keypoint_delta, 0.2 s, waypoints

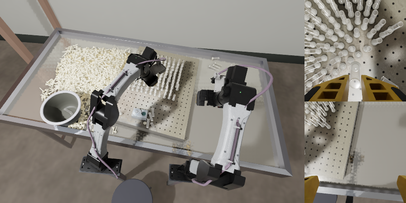R 278 607 353, 4 89 44, 100 -1 -8, 94. L 19 739 550, 32 91 27, 59 3 -80, 12. Camera 958, 2 87 49, 100 -2 0

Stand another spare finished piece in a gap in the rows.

R500500500500500500500500500 L521507509496500506500500498
